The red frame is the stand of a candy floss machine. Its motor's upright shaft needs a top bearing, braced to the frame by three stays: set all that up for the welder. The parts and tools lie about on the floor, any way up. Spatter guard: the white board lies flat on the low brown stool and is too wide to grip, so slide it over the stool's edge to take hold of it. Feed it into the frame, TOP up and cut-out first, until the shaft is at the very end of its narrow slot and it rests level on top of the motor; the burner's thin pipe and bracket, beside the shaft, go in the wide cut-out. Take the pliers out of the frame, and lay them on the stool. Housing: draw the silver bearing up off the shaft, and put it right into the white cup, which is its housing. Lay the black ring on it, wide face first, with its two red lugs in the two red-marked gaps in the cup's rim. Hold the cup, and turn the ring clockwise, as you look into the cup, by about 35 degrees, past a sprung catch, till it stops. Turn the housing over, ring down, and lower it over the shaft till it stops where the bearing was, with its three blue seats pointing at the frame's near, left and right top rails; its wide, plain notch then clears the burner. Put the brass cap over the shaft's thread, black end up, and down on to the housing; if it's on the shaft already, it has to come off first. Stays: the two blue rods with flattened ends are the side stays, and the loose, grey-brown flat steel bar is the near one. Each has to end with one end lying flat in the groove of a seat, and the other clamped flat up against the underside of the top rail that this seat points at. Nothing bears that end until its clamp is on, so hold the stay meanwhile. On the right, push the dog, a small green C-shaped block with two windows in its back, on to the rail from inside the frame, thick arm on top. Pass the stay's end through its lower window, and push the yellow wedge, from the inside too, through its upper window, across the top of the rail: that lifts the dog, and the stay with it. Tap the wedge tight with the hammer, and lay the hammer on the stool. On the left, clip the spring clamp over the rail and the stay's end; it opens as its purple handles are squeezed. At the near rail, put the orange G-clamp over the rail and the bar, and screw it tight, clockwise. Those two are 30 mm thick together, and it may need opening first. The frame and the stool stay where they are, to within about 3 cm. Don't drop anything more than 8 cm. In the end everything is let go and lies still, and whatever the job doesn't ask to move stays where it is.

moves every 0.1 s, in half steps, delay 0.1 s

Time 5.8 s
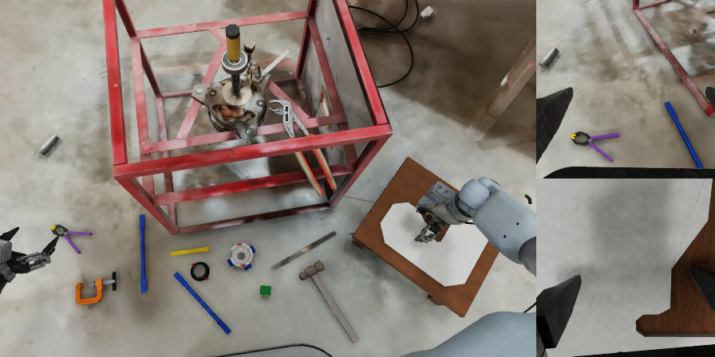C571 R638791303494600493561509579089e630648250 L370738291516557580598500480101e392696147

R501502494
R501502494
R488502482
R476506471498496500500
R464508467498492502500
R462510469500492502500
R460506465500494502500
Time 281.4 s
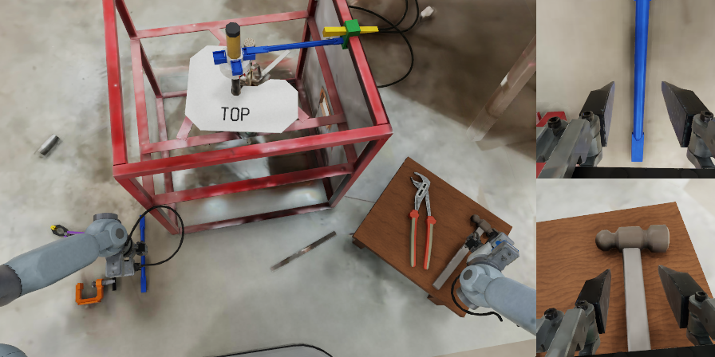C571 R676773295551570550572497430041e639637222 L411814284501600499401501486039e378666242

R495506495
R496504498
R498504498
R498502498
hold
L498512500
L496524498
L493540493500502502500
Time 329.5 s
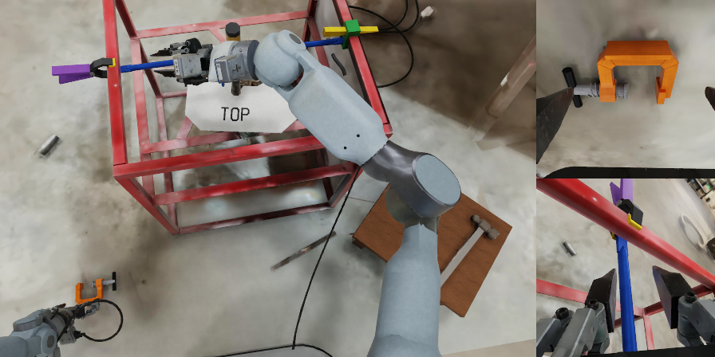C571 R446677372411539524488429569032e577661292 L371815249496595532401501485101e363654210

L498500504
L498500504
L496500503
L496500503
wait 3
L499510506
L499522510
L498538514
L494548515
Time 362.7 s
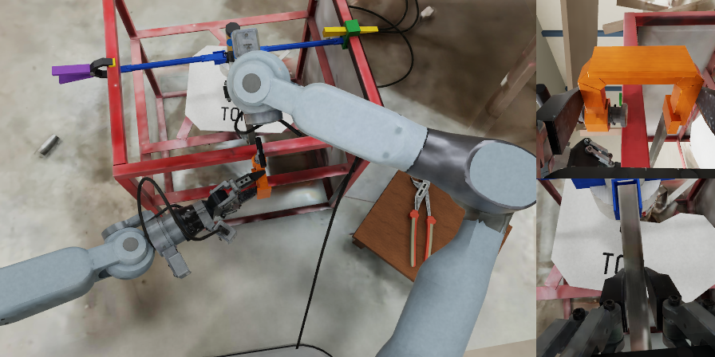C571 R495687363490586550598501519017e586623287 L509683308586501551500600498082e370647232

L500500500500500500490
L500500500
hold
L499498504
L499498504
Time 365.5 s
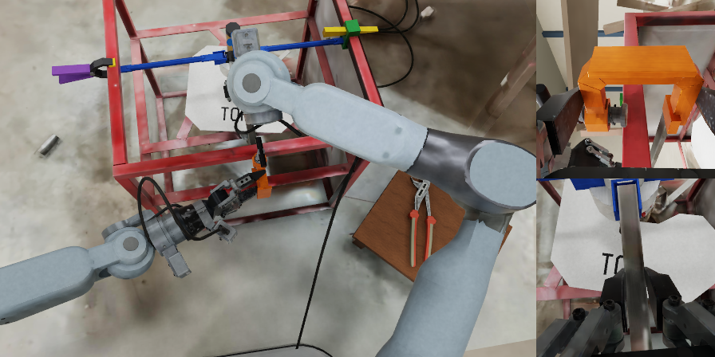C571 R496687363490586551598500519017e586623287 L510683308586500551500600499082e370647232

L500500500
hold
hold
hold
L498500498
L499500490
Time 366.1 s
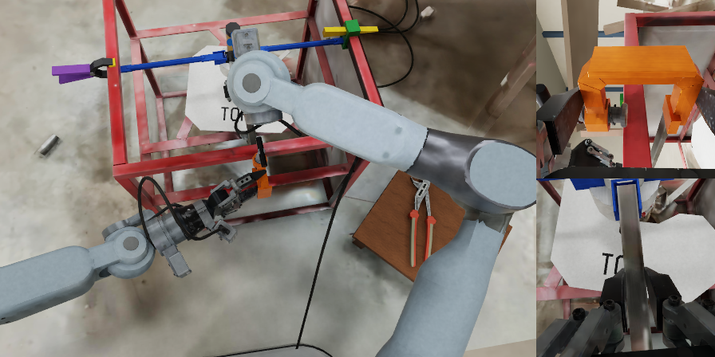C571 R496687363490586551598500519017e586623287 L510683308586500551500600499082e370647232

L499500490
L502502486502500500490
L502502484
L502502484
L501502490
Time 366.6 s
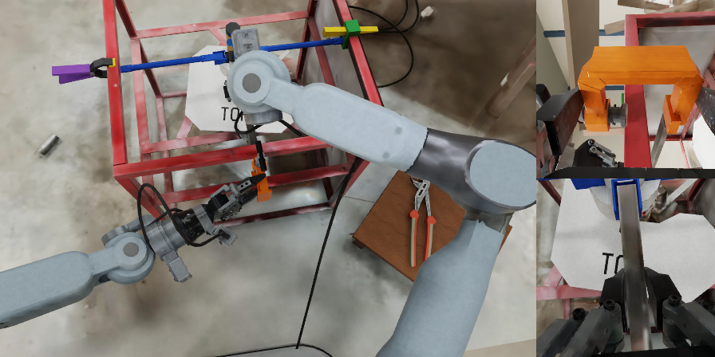C571 R495687363490586550598500519017e586623287 L510683306586500552500600501082e369647231

L501502494
hold
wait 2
R500498500498500500490
R502498500496500499490
R504496502494500499490
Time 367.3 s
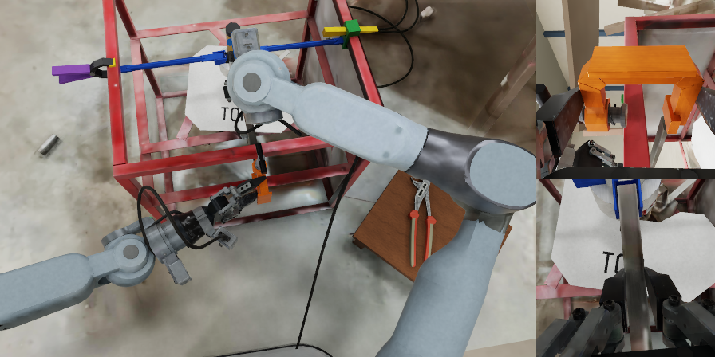C571 R495687363490586550598501519017e586623287 L510683305586500552500600500082e369647230

R503496504494500497490
R503496504
R501498504
R501500504
R503500504
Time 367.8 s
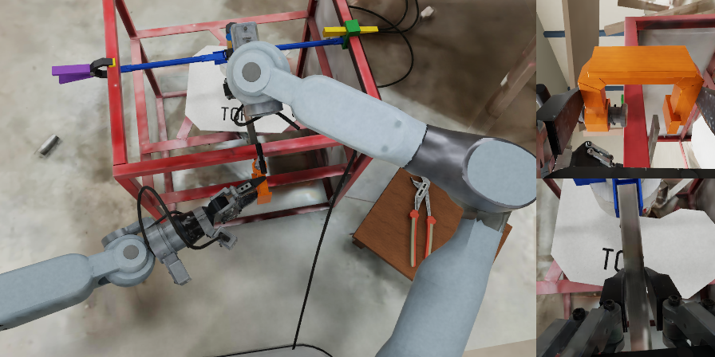C571 R496686363490588547598500520017e584622287 L510683305586500552500600500082e369647231

R504498502
R504498502
R504500502
R502500502
R502500502
R504500502
R504500502
R502498502
hold
R504500502
R504500502
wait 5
L501498506
L500496512
L500496512
L500496514
L502496516500498500490
L502496514
L500496512
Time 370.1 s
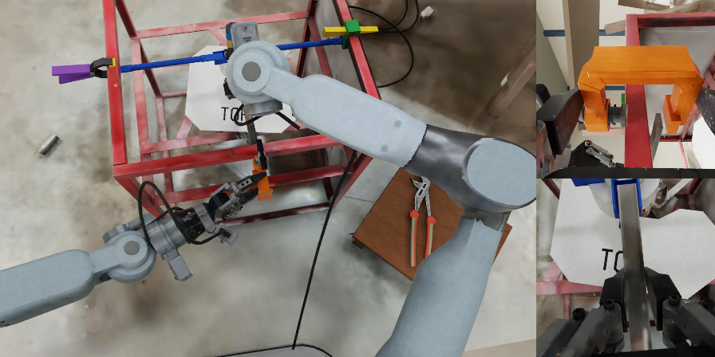C571 R496686363491588547598500519017e584622287 L510682307586500552500600500082e370647232

L498494512
L498494514
L498492514
L498494518
L497494520
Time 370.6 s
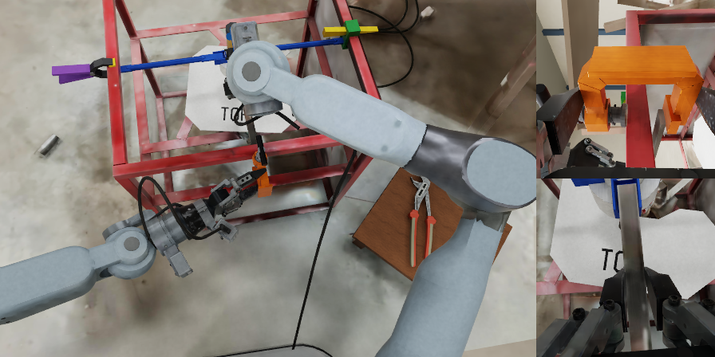C571 R496686363491588547598500519017e584622287 L510682308585500552500600499082e370647232

L495494522
L495494520
L498494516
L498494516
L498494518
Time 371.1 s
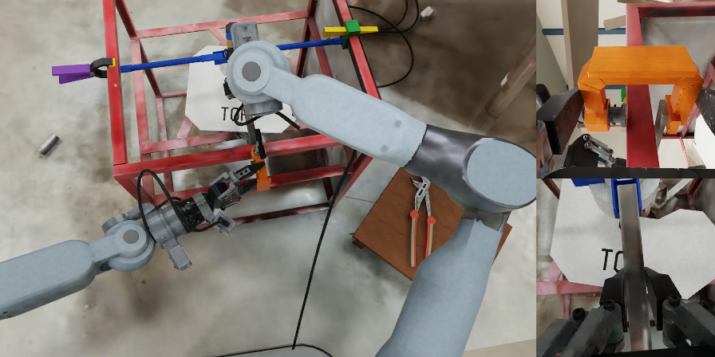C571 R496686363491588547598500519017e584622287 L509682312585500552500600499082e370647233

L496494518
L495494520
L497494520
L498494518
L498494512
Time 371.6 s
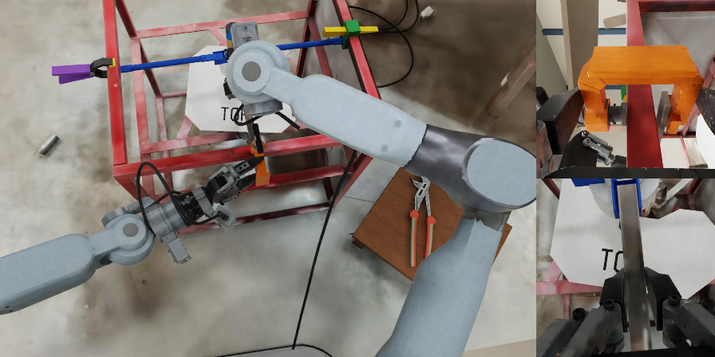C571 R496686363491588547598500519017e584622287 L509682315585500552500600499082e371646234

L499494508
L499494506
L499496506
L499496504
L500496502
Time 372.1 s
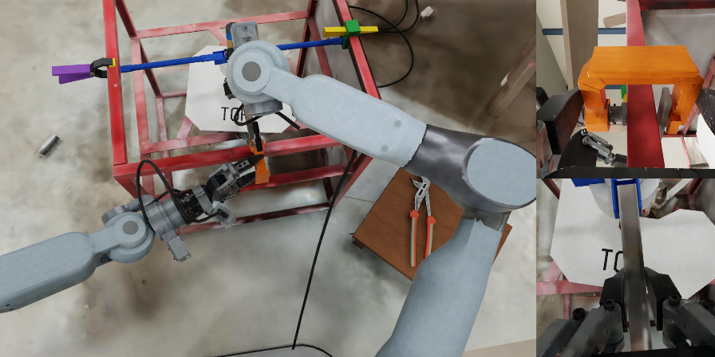C571 R496686363491588547598500519017e584622287 L508682316585500552500600499082e371646235

L500496502
L500496502
L500496502
L500496502
L500496502
L500496502
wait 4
R500500500500500500521
R500498500500500500521 L500498500
R501482496500500500518
R501466494500500500505 L500500498
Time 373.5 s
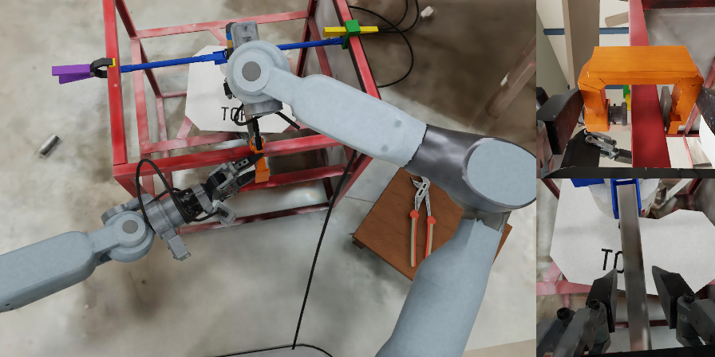C571 R496686363491588547598500519033e584622287 L508681316585500552500600500082e371646235

R499448494
R497444496 L500500498
R496452498 L500498498
R491466495
R493476495
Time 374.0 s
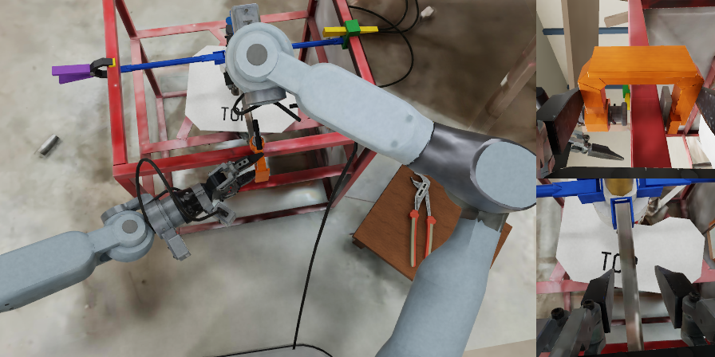C571 R497675362492588547598499519035e584623287 L508681316585500552500600500082e371646235

R493478495
R493482495
R493484495
R492486497
R496484498
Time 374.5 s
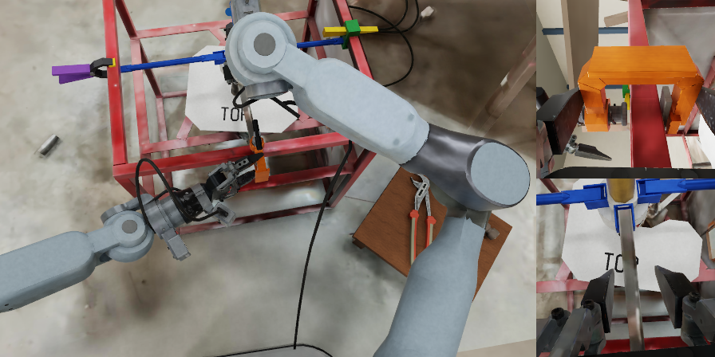C571 R497671361491588547598500519035e583629289 L508681316585500552500600500082e371646235

R499482496
R497486496
R499492496
R498496498
R498496498
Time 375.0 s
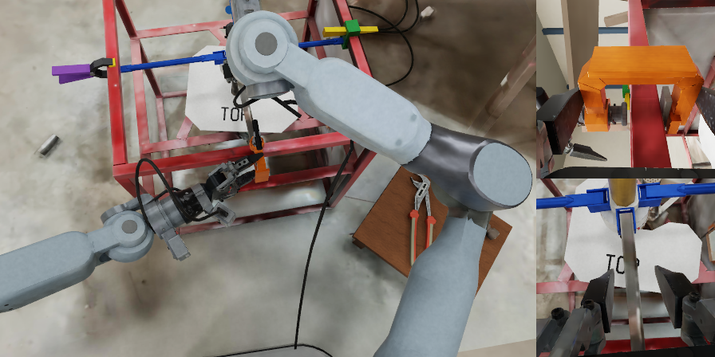C571 R496669361490587548598500519035e583628289 L508681316585500552500600500082e371646234

R498496498
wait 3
R490502501505498505540
R478506499511494511540
R460510499518484520535e542506483
R450512500521478527516e555514477
R456508498521472525506
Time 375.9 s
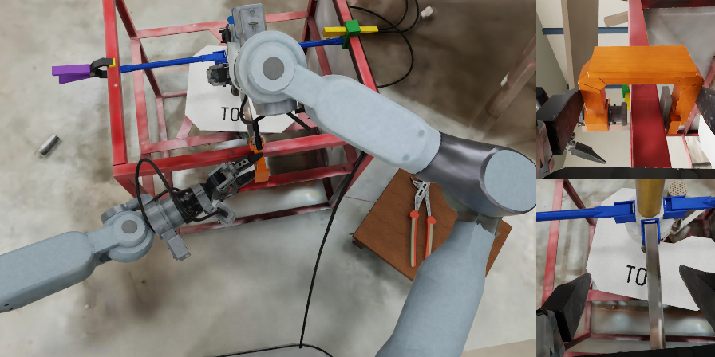C571 R490668362476579556596510527077e590631287 L508681316585500552500600500082e371646234

R456506496519466527500
R465504493517466524500
R475500491515468522500e552518468
R482498486512470520500e549500466
R494496487512472516500
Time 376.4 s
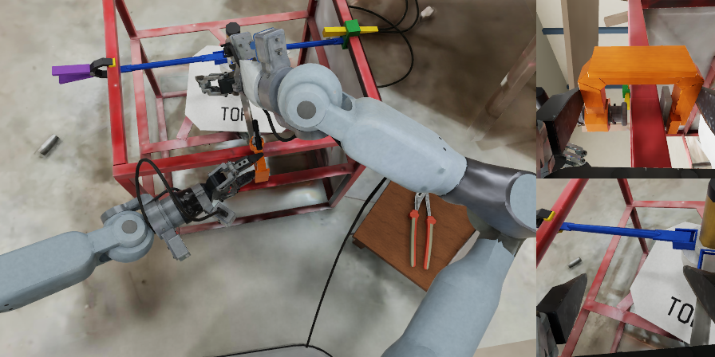C571 R480666361442560556579523556080e603640280 L508681316585500552500600500082e371646234

R498492482512470514500
R503494476510470513500
R509490475511470511500e537488466
R514488472511470509500e532476468
R524484473511472507500
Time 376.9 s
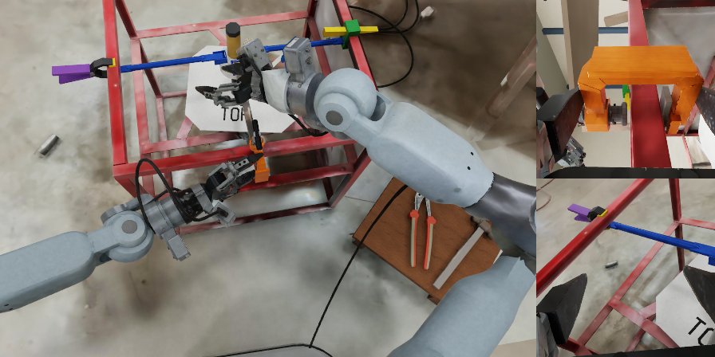C571 R479662354421545542556525579080e613641272 L508681316585500552500600500082e371646234

R526482471511472507500
R528482467511472506500
R531482466510472503500e519480476
R538480458510470503500e517476476
R544476455514468502500
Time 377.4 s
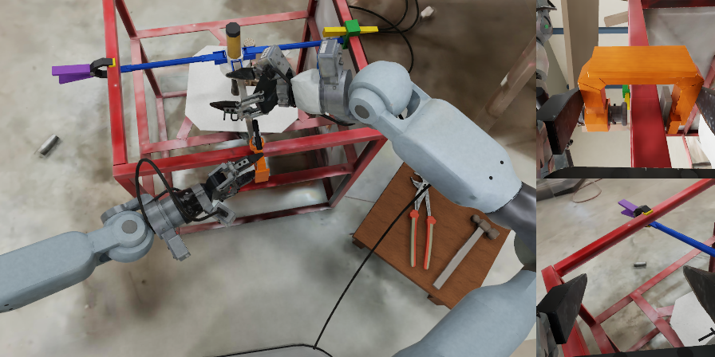C571 R485656342409537521529518594080e619639266 L508681316585500552500600500082e371646234

R551474446516464502500
R555470436516460502500
R549476450514470502500
R539484463512478502500
R530490468508480499500
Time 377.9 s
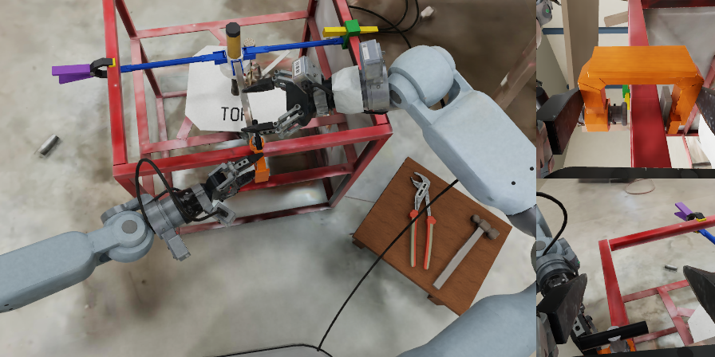C571 R496649327406533496498505600080e623637260 L508681316585500552500600500082e371646234

R528492473508482499500
R518506486506490501500
R511522493
R506530497500498498500
R502532496
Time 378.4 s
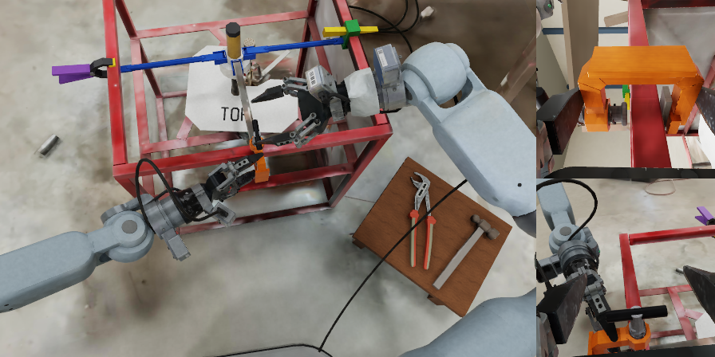C571 R501649322406533488487500599080e624637259 L508681316585500552500600500082e371646234

R502524498
R500520498
R500514500
R502510500
R502508502
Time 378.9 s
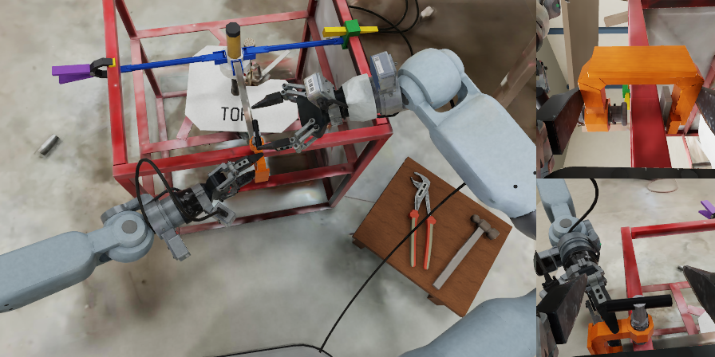C571 R501653321407534487486500599080e624638259 L508681316585500552500600500082e371646234

R502506502
R500506502
R500508500
R502508500
R500506502
R500506502
R502508500
R502508500
R500506502
R500506502
R500506500
R502506500
R502506502
R500506502
R500508500
R500506500
R500506500
R500506502
R500506502
R502506500
R502506500
R500506502
R502520502500498500500
R503530504500496500500
R503528504
R501524504
R500522502498498498500
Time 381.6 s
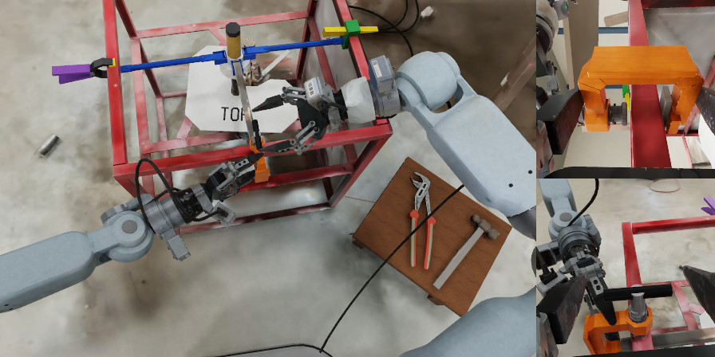C571 R502656321407533486485500599080e624639259 L508681316585500552500600500082e371646234

R502526502
R501518504
R502518502
R500520502
R500522500
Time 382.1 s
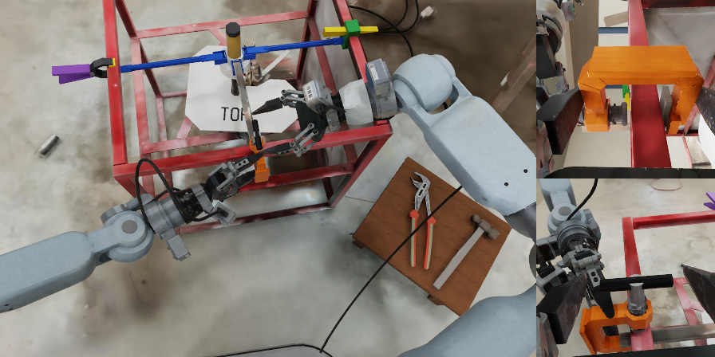C571 R502659321407534485484500599080e624640260 L508681316585500552500600500082e371646234

R502518502
R500512500
R500510500
R500508500
R500508500
R500508500
R500508500
